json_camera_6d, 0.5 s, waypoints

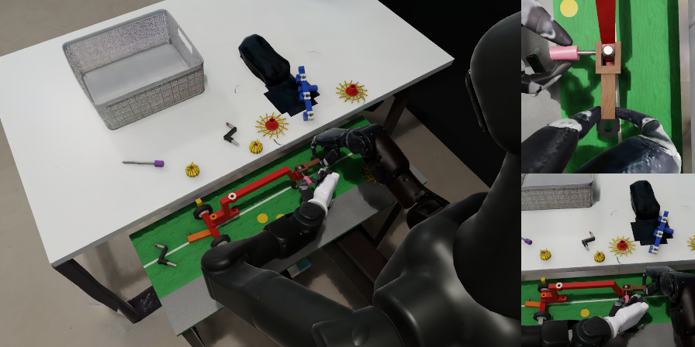R 161 -32 1120, -25 66 71, -48 -72 50, 13, tips 1 92 166, -1 127 181, -14 93 121, -32 100 124, -51 106 119. L 129 21 1083, -46 -45 77, 88 -15 44, 13, tips -3 104 161, -4 143 167, 12 111 112, 28 109 113, 48 110 110. Camera 882, 0 -55 -84
{"right": {"position": [0.161, -0.032, 1.120], "rotation": [-0.842, 0.213, -0.495, -0.478, -0.719, 0.505], "gripper": 0.013, "thumb": [0.001, 0.092, 0.166], "index": [-0.001, 0.127, 0.181], "middle": [-0.014, 0.093, 0.121], "ring": [-0.032, 0.100, 0.124], "little": [-0.051, 0.106, 0.119]}, "left": {"position": [0.129, 0.021, 1.083], "rotation": [0.080, -0.882, -0.465, 0.883, -0.154, 0.444], "gripper": 0.013, "thumb": [-0.003, 0.104, 0.161], "index": [-0.004, 0.143, 0.167], "middle": [0.012, 0.111, 0.112], "ring": [0.028, 0.109, 0.113], "little": [0.048, 0.110, 0.110]}}

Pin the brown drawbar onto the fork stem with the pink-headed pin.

{"right": {"position": [0.161, -0.033, 1.119], "rotation": [-0.842, 0.212, -0.496, -0.477, -0.721, 0.502], "gripper": 0.000, "thumb": [0.001, 0.092, 0.166], "index": [-0.001, 0.128, 0.182], "middle": [-0.014, 0.093, 0.121], "ring": [-0.032, 0.100, 0.124], "little": [-0.051, 0.106, 0.119]}, "left": {"position": [0.121, 0.011, 1.089], "rotation": [0.071, -0.887, -0.457, 0.885, -0.155, 0.438], "gripper": 0.000, "thumb": [-0.003, 0.104, 0.162], "index": [-0.004, 0.143, 0.167], "middle": [0.012, 0.111, 0.112], "ring": [0.028, 0.109, 0.113], "little": [0.048, 0.110, 0.110]}}
